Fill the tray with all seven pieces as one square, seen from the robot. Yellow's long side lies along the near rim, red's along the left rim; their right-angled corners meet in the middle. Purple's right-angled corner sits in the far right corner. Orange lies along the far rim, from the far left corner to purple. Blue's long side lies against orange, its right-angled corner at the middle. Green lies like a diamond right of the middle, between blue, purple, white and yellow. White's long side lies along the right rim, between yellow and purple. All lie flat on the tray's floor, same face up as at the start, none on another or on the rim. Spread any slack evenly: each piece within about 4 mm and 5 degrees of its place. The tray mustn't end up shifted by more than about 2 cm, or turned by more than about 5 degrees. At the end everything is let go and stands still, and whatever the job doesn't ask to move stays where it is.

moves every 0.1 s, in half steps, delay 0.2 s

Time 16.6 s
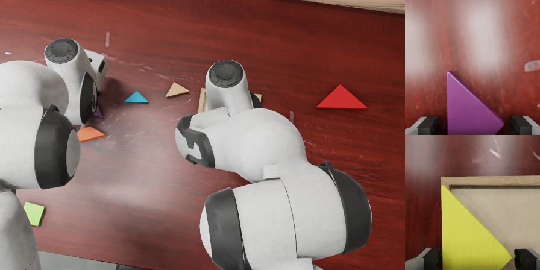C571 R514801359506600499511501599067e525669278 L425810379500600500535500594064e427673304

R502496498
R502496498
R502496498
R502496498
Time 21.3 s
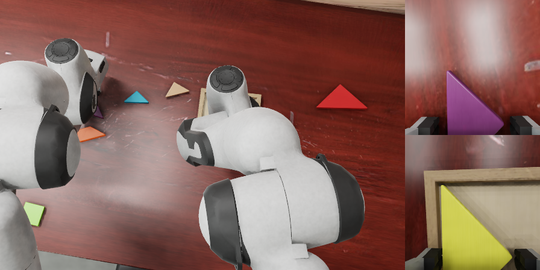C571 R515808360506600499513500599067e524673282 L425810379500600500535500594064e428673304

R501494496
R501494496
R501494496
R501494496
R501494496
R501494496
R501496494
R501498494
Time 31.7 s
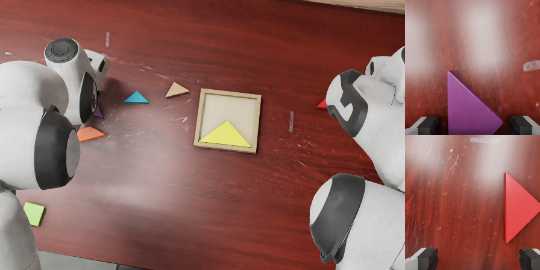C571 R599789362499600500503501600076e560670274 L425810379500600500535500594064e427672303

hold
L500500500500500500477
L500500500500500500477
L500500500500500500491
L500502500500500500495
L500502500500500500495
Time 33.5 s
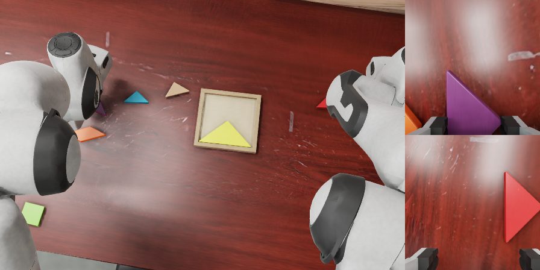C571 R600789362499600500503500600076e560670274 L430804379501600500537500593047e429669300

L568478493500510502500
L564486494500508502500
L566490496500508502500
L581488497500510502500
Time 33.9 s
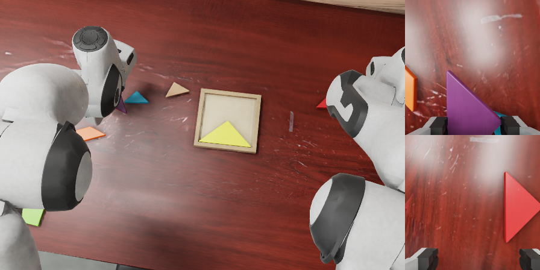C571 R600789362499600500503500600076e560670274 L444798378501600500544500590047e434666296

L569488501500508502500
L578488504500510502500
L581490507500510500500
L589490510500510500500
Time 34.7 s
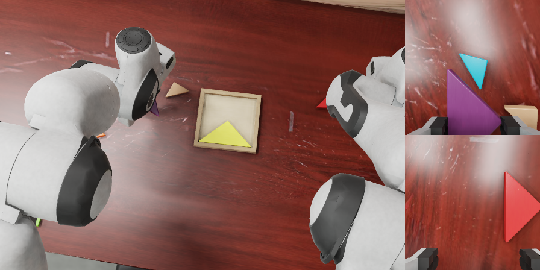C571 R600789362499600500503500600076e560670274 L467795376501600500553500585039e442665294

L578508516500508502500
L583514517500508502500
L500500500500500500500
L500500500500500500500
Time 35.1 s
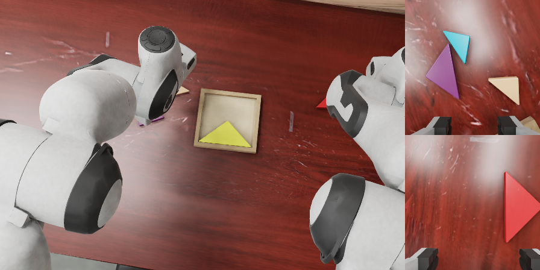C571 R600789362499600500503500600076e560670274 L478793375500600500558500582042e445665293

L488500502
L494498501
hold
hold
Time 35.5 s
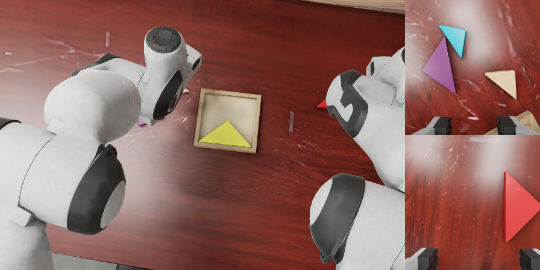C571 R600789362499600500503500600076e560670274 L480793375500600499558501581041e446666293

L483502497502494500518
L468506492502488500518
L443512486502484500510
L428516485502482500500
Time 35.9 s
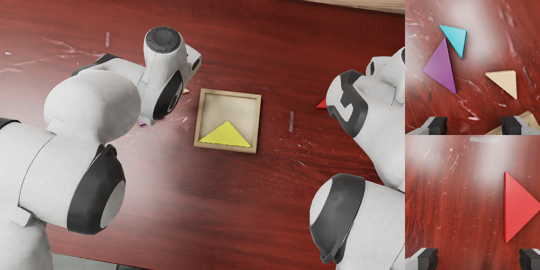C571 R600789362499600500503500600076e560670274 L479793374500600499557501582055e446666293

L430514485504484499500
L438514485504484497500
L453512488504486497500
L464510490504488497500
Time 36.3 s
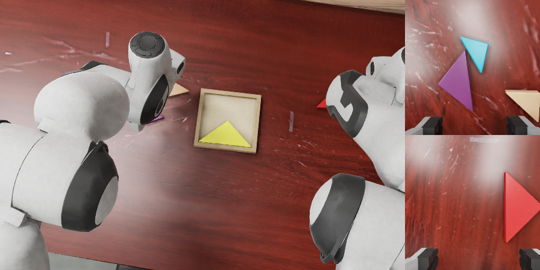C571 R600789362499600500503500600076e560670274 L470796372499600498552502585058e443665293

L472508493506488497500
L479506496506488497500
L483506497506490497500
L486508499503490495500
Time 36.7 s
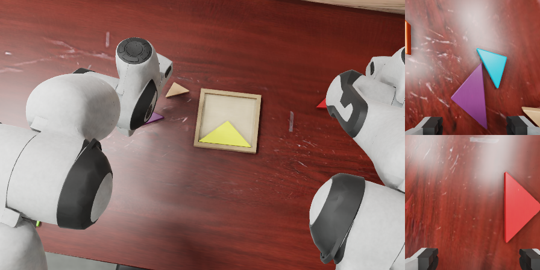C571 R600789362499600500503500600076e560670274 L464798370498600498548502588058e442664293

L486510499503490495500
L486512501503490495500
L488512502503492495500
L494510503504492497500
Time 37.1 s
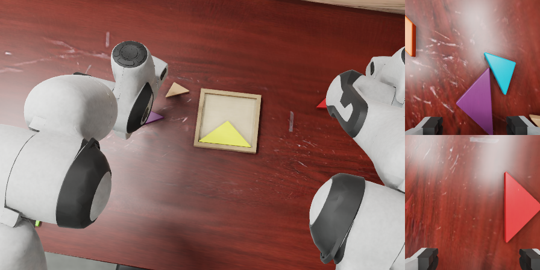C571 R600789362499600500503500600076e560670274 L461799369498600499546502589058e441664293

L499508504504494497500
L501506506504494497500
L501506508504496497500
L501506508504496497500
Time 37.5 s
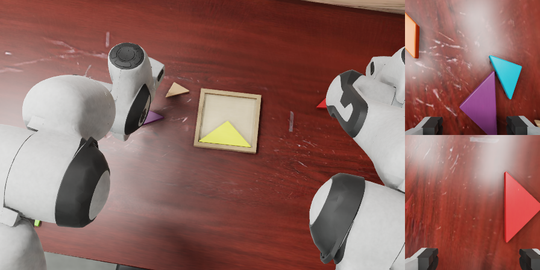C571 R600789362499600500503500600076e560670274 L460800369498600498545502589058e441664293

L501506506504496497500
L501506504
L500506502
L500506502
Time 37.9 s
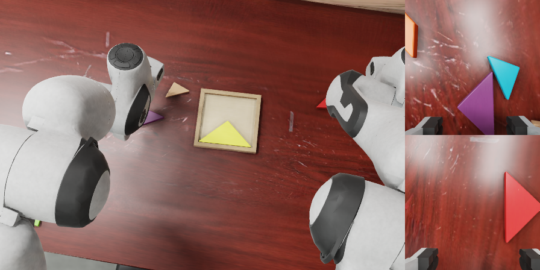C571 R600789362499600500503500600076e560670274 L460800369499600500543500590058e441664293

L500506502
L501504504
L501504504
hold
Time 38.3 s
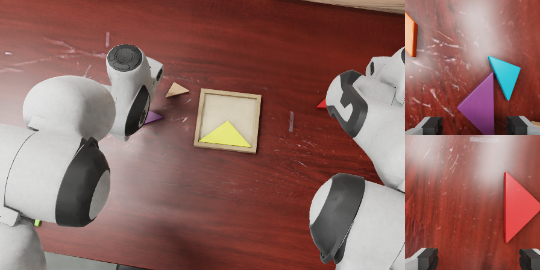C571 R600789362499600500503500600076e560670274 L460800369500600500543500590058e441665293

L501500504
L501500504
L501498504
L501498504
L501498504
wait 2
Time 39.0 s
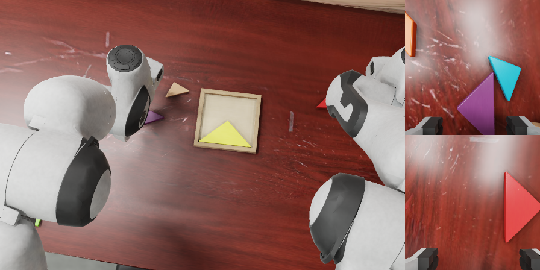C571 R600789362499600500503500600076e560670274 L460800369500600500543500590058e441665294

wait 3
L502510500
L502518500
L504528499
L504534499
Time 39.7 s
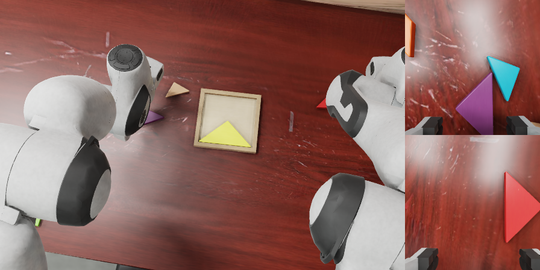C571 R600789362499600500503500600076e560670274 L460801370500600500543500590058e441665294

L506528501
L506524501
L508520501
L509514502
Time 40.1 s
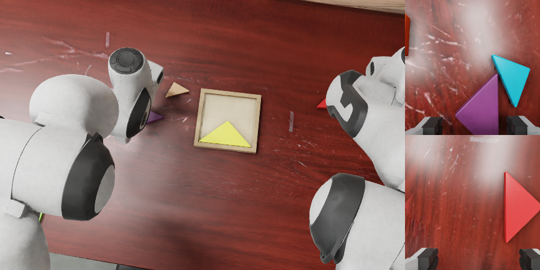C571 R600789362499600500503500600076e560670274 L460805369499600499542501591058e442667296

L510514500
L510514500
L510514500
L510514500
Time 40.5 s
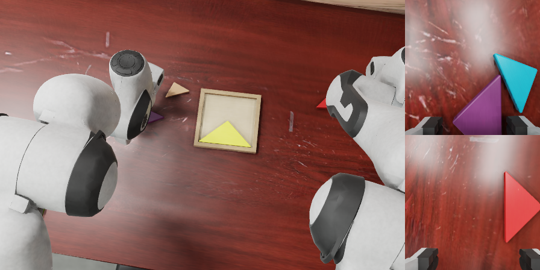C571 R600789362499600500503500600076e560670274 L460807369499600499542501591058e442669298

L510510500
L510508500
L510504500
L510502500
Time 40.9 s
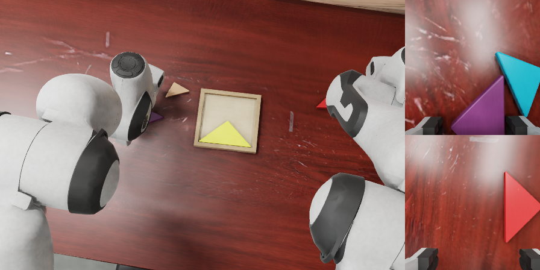C571 R600789362499600500503500600076e560670274 L460809369499600499542501591058e443670299

L510502500
L510500500
L508500501
L504500499
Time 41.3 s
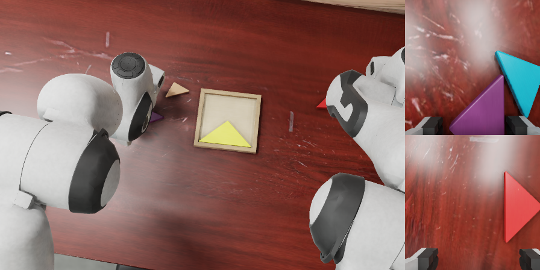C571 R600789362499600500503500600076e560670274 L460810369499600500542501591058e443671299

hold
hold
hold
R498492500490510500485 L498500498498502500483
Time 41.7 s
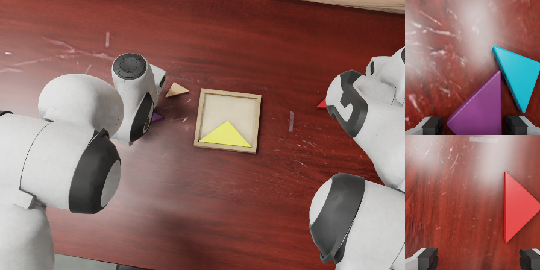C571 R600789362499600500503500600076e560670274 L461810369500600500542500591058e443671299

R498484498480520502485 L498500498498502500483
R491474496472528503500 L498500498498502500494
R485464497468532504507 L498500500498502500495
R475460495468534504500 L498500500498500500495
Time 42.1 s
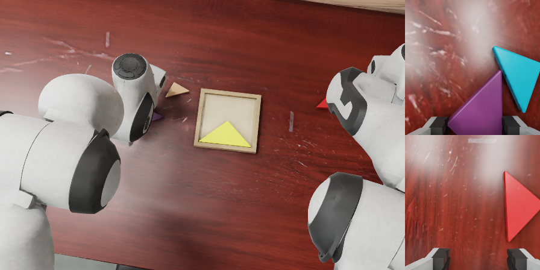C571 R599788361499600495509505600057e559671274 L461810369500600500543500590047e443671299

R468458490467534506500 L498500500498500500495
R454458484467534508500 L500484498498500500505
R443456480467534510500 L500466498
R433458478468536512500 L502450498509510494500
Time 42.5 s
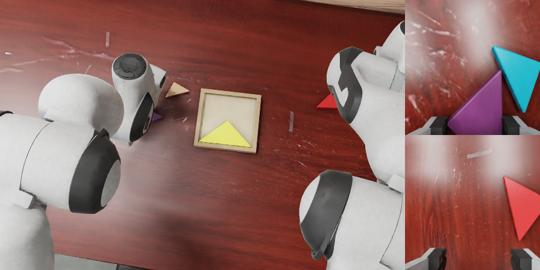C571 R595782361494598480525520595061e557671276 L461810369500600500543500590047e443671299

R426458475468536514500 L503436495518518488500
R422460472470536514500 L504424491527526483500
R421460470470536516500 L504420479533530480500
R419460468471536518500 L502416467534532477500
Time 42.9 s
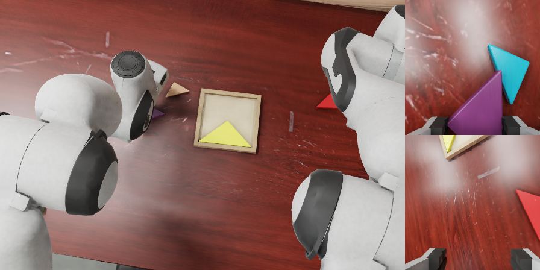C571 R585777358484593467540536584061e554671277 L462806371503600504548495588047e441669298

R417460467471534520500 L503414461534532477500
R415458467473534521500 L506412458532532478500
R412458465473534521500 L508412456532532478500
R412458464474534523500 L510414455532534476500
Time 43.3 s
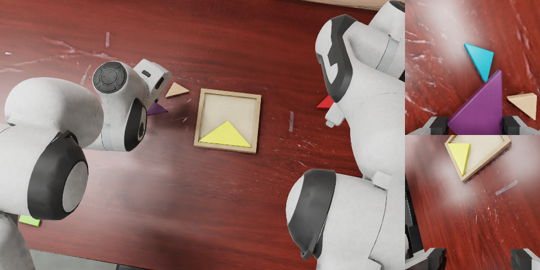C571 R572773355470586459550551570061e553671277 L465797371517597519559474576047e431664294

R411458462476534523500 L512420453532534474500
R409460460476536525500 L511426451530534474500
R408462456476536525500 L519434452529534472500
R408462452478536526500 L530444452527536469500
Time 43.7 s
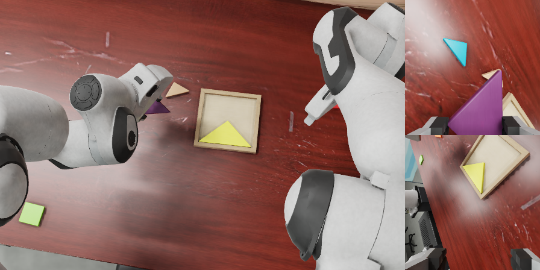C571 R559770353453576456555564553061e552670277 L468785367534589529566455560047e414660290

R409462450478534526500 L538450452526536465500
R409462448481534528500 L545454449523536459500
R409460446481536530500 L549454446522536455500
R409462446483536530500 L553454443520538454500
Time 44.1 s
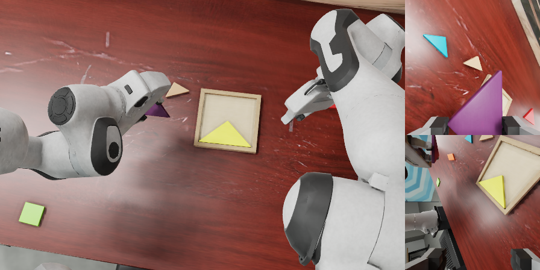C571 R546768351436565459554576536061e551669276 L470775361550580532568440542047e395663285

R411462445485536529500 L554452441519538452500
R411466445487536529500 L556454439517538450500
R411470447487536529500 L555456437513538451500
R413472449489536528500 L553460437511538449500
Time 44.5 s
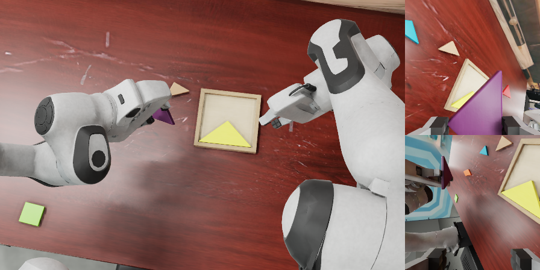C571 R532765347420550467546586520061e550665273 L475769356569567529562425525047e375675283

R416474451491536528500 L551460438511540449500
R422476451493538530500 L550464440509540448500
R426478453495536529500 L548464442509538448500
R434480453497536529500 L543470449506538446500
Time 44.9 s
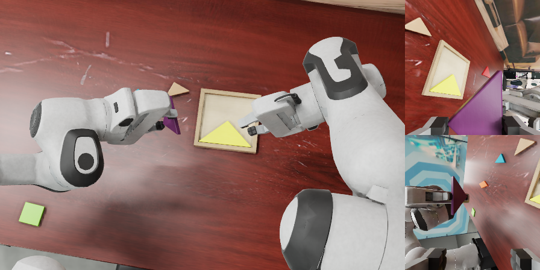C571 R519762344408535480534594508061e549662269 L481765350585550518549413511047e360694281

R443482456499534527500 L539476456505536450500
R460484461501526518500 L530484466503526461500
R467484463503524518500 L527488471501524463500
R472482469505524517500 L527492471500524467500
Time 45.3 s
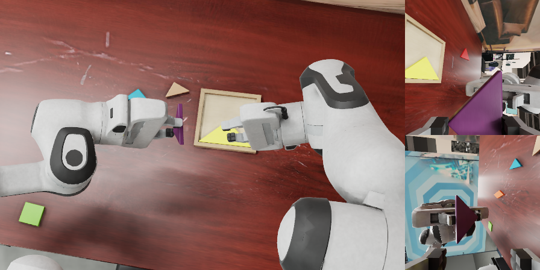C571 R509761341402519496519598499061e548660266 L485761344595530503530404501047e351715277

R472482471505522517500 L525496471499526472500e502578498
R476486470505522517500 L522498474497524472500e504564501
R476486470505522517500 L520500474497524472500
R478484469508522519500 L520502474495526472500
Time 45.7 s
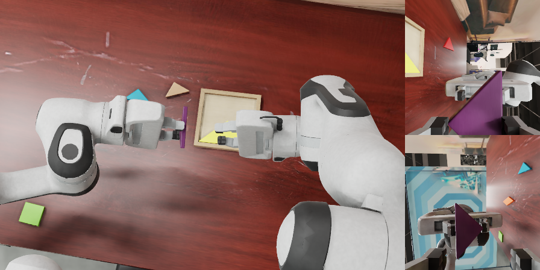C571 R505761340401510508510599497061e548659265 L488759342599514493514401499047e349730275

R482482471507516515500 L518504476496520478500e509526515
R484482470506510509500 L519504480495514485500e510504519
R485480472505504505500 L520508478497508493500
R487478474505502503500 L520510476498508500500
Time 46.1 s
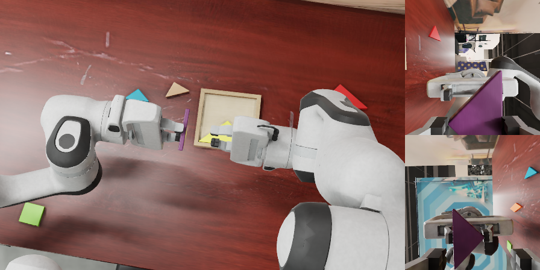C571 R502761339402503518502600498061e548659265 L489758340599502484502400499047e350735275

R489478476505502503500 L516512479498508502500e505480517
R492480477505502503500 L514512479497508505500
R494480477 L513514481497506505500
R494482477 L511514482497508507500
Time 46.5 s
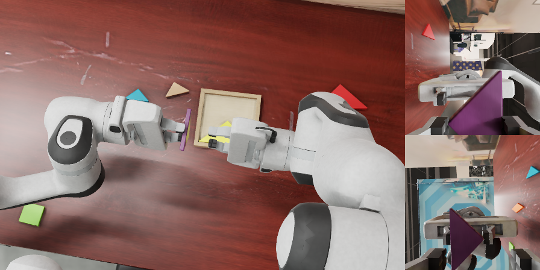C571 R501761339402502519501600498061e548659265 L490757340599498483498400499047e350736276

R494482477 L509514482499506506500
R496482478 L505514485499506506500
R499486484 L500512490499504506500
R500490490 L497506494
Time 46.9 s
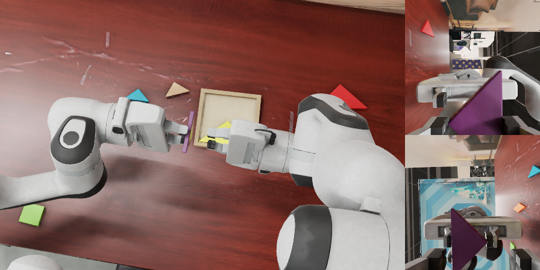C571 R500760338402501519500600499061e547658264 L491758338598498481498400500047e351735277

R502496498 L496502499
hold
R499504504
R499504504 L500494500
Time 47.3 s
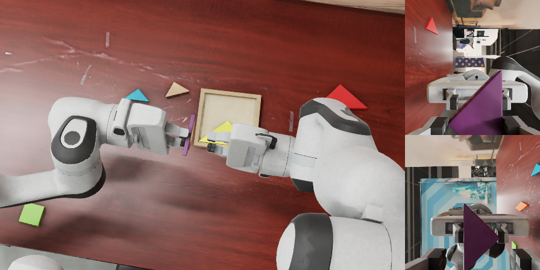C571 R501758335402500520500600500061e547657262 L491759337598501480501400500047e351732278

R499504504 L500494500
R499504504 L500494500
R499504504 L500494500
R499504504 L500494500
R499504504 L500494500
R499504504 L500494500
R499504504 L500496500
R499504504 L500496500
R499504504
R499504504
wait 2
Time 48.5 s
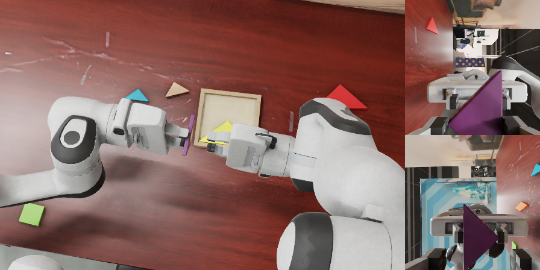C571 R501758336402500520500600500061e547657262 L491759337598501480501400500047e351732278

hold
hold
hold
hold
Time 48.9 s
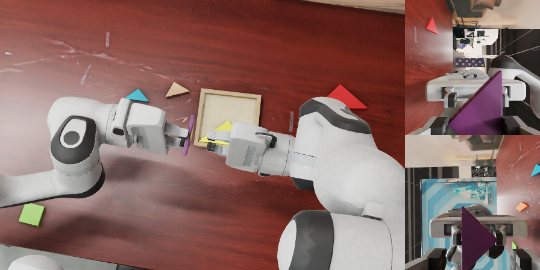C571 R501759336402500520500600499061e548657263 L491759337598501480501400500047e351732278

hold
hold
hold
hold
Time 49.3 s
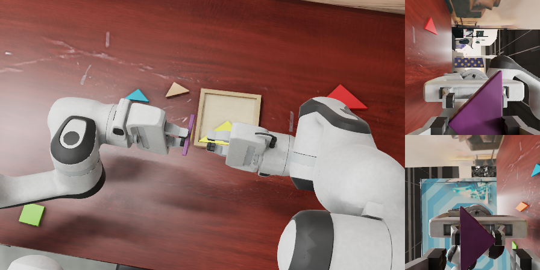C571 R500759336402500520500600500061e547657263 L491758337598500480500400500047e351733278

hold
R492498501
R484500503
R474500505
R471502507
R477502506
R479506508
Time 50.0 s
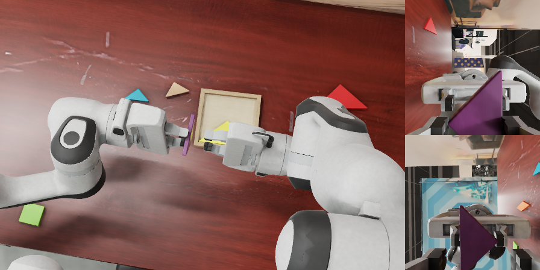C571 R498758336402499519499600500061e547657263 L491758337598500480500400500047e351733278

R483508507
R485508509
R485508509
R485508509
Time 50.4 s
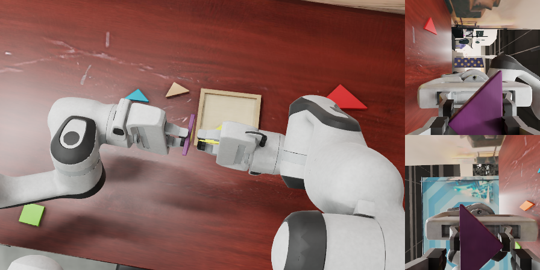C571 R495758337402498518498600500061e546657263 L491758337598500480500400500047e351733278

R485510509
R487510508
R489510508
R491510508
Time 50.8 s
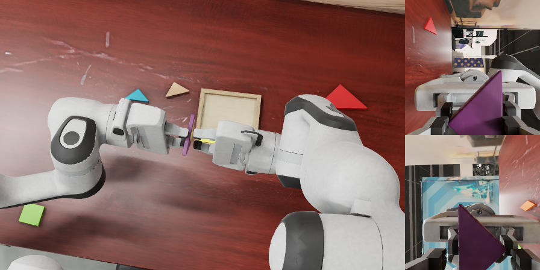C571 R493758337402498519498600500061e545657263 L491758337598500480500400500047e351733278

R495510507
R495510507
R497510507
R497510507
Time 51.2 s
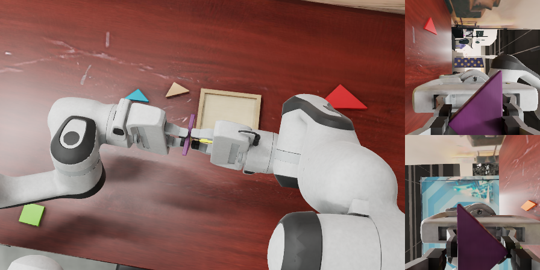C571 R492758337402499518499600500061e545657263 L491758337598500480500400500047e351733278

R497508507
R499504504
R501502504
hold
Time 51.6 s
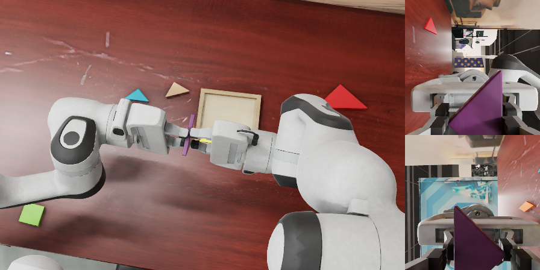C571 R492759338402500519500600500061e545657264 L491759337598500480500400500047e351733278

hold
hold
hold
hold
R500500498
hold
R497500496
R497500496
R497500496
R497500496
R497500496
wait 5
R500502498500500500480
R500500498500500500480
R500500500500500500493
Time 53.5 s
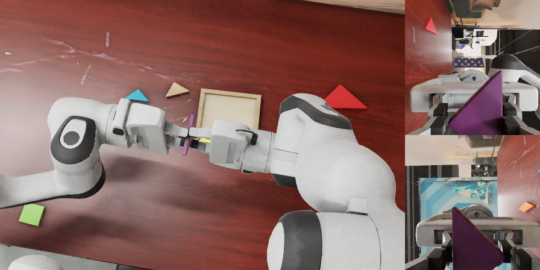C571 R491759338402500519500600500054e545658264 L491759337598500480500400500047e351733278

R500500500500500500495
R500500500500500500495
R500500500500500500495
R500500500500500500505
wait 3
L502500500500500500514
L502500500500500500513
L502500500500500500510
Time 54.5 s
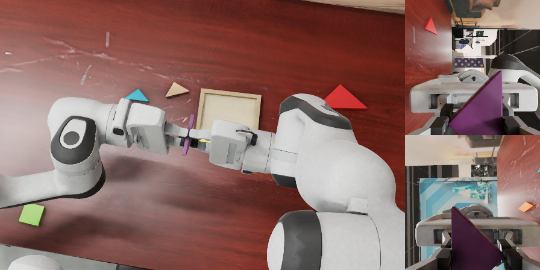C571 R491759338402500520500600500047e545658264 L491759337598500480500400500048e351733278

hold
hold
hold
hold
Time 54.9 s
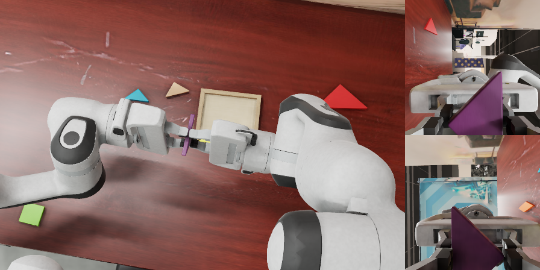C571 R491759338402500519500600500047e545658264 L491759337598500480500400500057e351733278

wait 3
L483500505
L465500511
L444500517501504506500e486444478
L424500520502508510500e485418474
L414502520506516521500
L414498518509522529500
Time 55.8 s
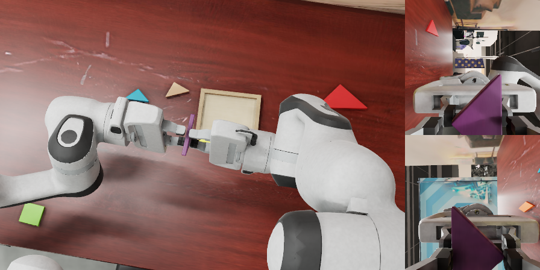C571 R491759338402500520500600500047e545658264 L488759339598501480501400500057e350731277

L416498518511526535500
L420498517511528537500
R507500505499492486500 L422502519511528539500
R512502510496484470500 L422508519513530538500
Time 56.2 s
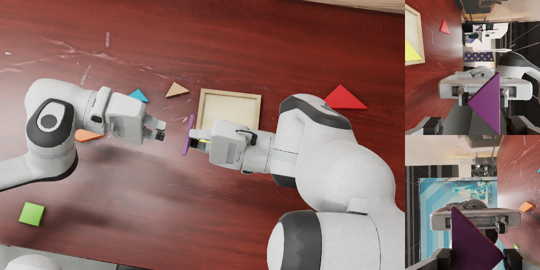C571 R491759338402500520500600500047e544658264 L477760342595513472512401496057e349719275

R520502519494476458500 L424512518515530538500
R525496526493470450500 L426514520515530538500e537406515
R534494539494470448500 L429514521517528536500e540414517
R541496543494470446500 L429516521517530536500
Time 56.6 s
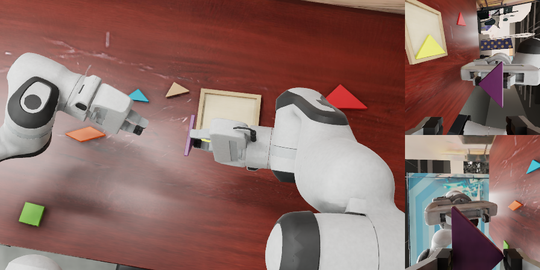C571 R493762339402512514512599499047e544657264 L466762345587532462529405486057e352705275

R548504550496470448500 L427518522521530535500
R555514557496472448500 L426522520522532532500
R560524562498472447500 L426526520524532530500
R561536568500472447500 L426530518524534528500
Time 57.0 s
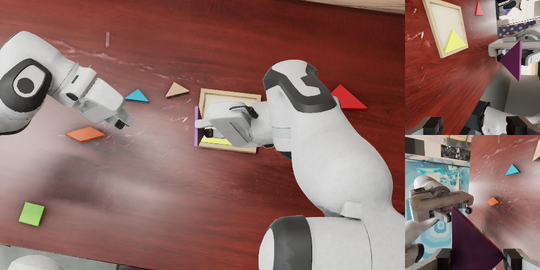C571 R498763345407536500536593502047e542657263 L456766348574550456544414475057e356695277

R562546572501472449500 L426536516523534526500
R561554574503474451500 L428538515523534526500
R561560576503474451500 L430542515523534526500
R561562574505474450500 L432542515523534524500
